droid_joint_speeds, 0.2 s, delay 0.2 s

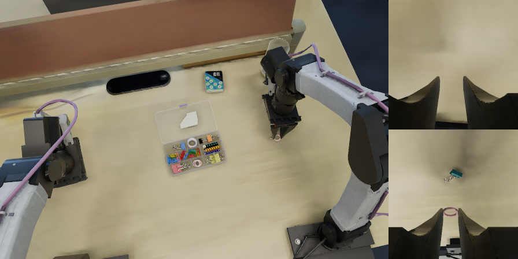R joints 12 109 76 -60 0 16, 288 -238 55, -6 -1 -100, -6 -100 1, 19. L joints -3 70 48 -46 -4 -8, 241 303 109, 39 4 -92, 11 -99 0, 30. Camera 3 43 868, 38 -6 -92, -16 -99 0

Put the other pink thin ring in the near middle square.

[0.01, 0.02, 0.00, 0.01, 0.00, 0.01, 0.92, 0.00, 0.00, 0.00, 0.00, 0.00, 0.00, 0.65]
